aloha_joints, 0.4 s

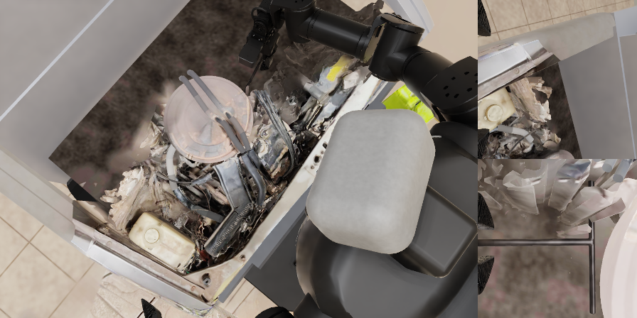R joints -34 -30 34 -55 40 -9 74, 461 -291 38, -4 17 -98, 98 22 0, 27. L joints 32 7 59 -141 0 46 -78, 273 435 328, 75 -32 -57, -39 -92 1, 92. Camera 195 125 1210, 10 -12 -99, -77 -63 0
[0.552, 0.129, 1.033, -2.459, -0.002, 0.801, -1.353, 1.00, -0.591, -0.515, 0.591, -0.954, 0.699, -0.161, 1.285, 0.29]

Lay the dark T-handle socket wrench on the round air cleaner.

[0.552, 0.129, 1.033, -2.459, -0.002, 0.801, -1.353, 1.00, -0.643, -0.465, 0.627, -0.786, 0.719, -0.226, 1.207, 0.30]
